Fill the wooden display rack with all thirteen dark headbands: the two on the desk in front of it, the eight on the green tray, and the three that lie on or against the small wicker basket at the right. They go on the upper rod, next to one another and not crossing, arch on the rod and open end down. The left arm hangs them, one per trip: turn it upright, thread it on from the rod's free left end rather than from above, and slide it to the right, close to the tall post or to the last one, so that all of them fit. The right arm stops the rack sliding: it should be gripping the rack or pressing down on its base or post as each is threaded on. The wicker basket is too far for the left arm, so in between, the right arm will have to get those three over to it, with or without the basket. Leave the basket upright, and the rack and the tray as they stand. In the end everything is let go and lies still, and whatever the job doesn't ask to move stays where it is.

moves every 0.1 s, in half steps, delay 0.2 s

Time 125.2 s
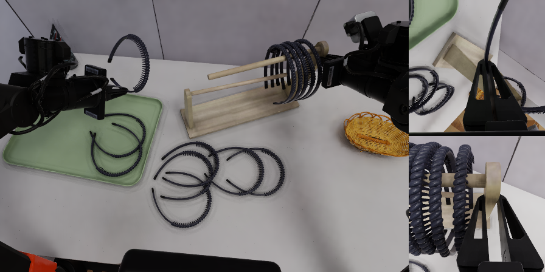C564 R565611354474550582595500531011 L461624342560558555505428569002

L592432429485504429499
L581438424482510435499
L575446421480514442499
L573484459489512467499
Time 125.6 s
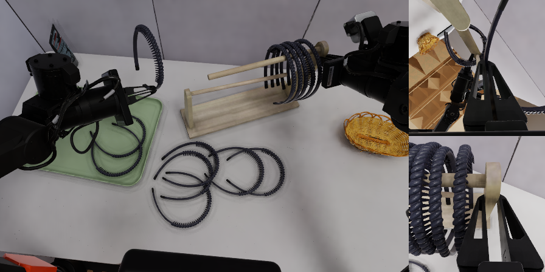C564 R565611354474550582595500531011 L479610330582528551471444578002

L576516495499510488499
L576532517
L576534521498504500499
L566538518
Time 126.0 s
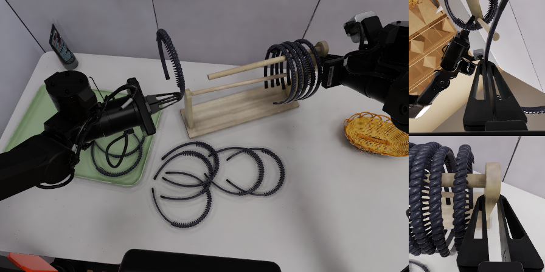C564 R565611354474550582595500531011 L493609326588517544468453582002

L556550517500504500499
L551566511496504500499
L553568507494504499499
L564558502489506495499
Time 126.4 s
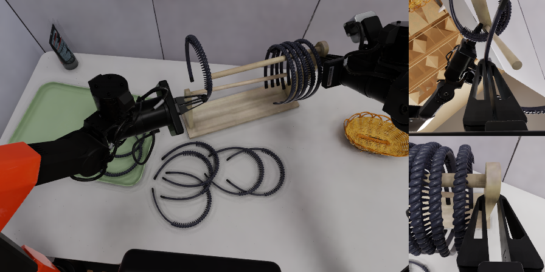C564 R565611354474550582595500531011 L505616329589515542469453583002

L572552499486506495499
L595532505487506493499
L614516514489508493499
L622510521491508495499
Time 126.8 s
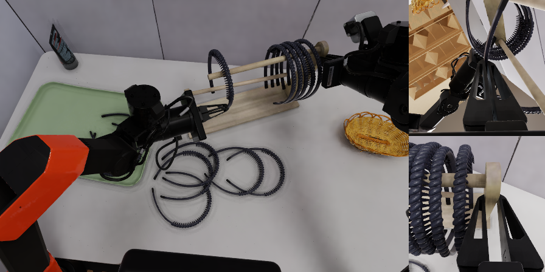C564 R565611354474550582595500531011 L518624329591515538470461587002

L619514529494506497499
L593514526
L568516520
L539518510
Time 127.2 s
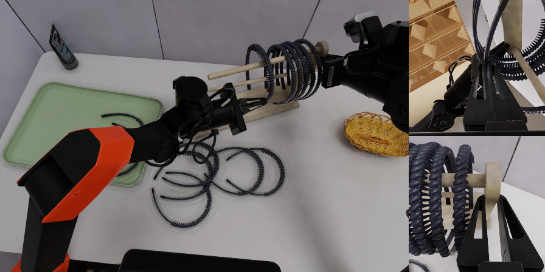C564 R565611354474550582595500531011 L540624333593512533472466590002

L521514506
L508510501
L504502502
hold
